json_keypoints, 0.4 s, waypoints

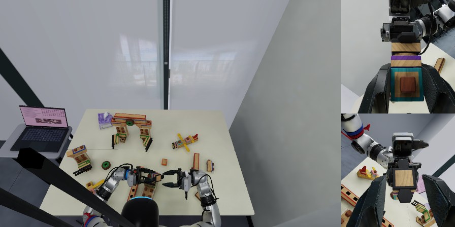R 227 -69 256, -6 99 9, 75 -2 66, 41. L 250 -15 233, -12 -99 7, -76 4 -65, 31. Camera -62 -68 1000, 68 -4 -73, -3 -100 2
{"right": {"points": [234.2, -188.2, 244.8, 204.6, -68.3, 235.7, 250.4, -69.5, 276.2]}, "left": {"points": [264.1, 103.4, 225.1, 230.5, -14.3, 216.7, 269.5, -16.6, 250.1]}}

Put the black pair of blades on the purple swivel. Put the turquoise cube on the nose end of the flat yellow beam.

{"right": {"points": [229.6, -214.1, 258.8, 223.0, -90.5, 264.4, 272.5, -104.8, 298.5]}, "left": {"points": [263.5, 103.7, 228.2, 242.7, -14.9, 229.9, 257.9, -15.7, 242.8]}}
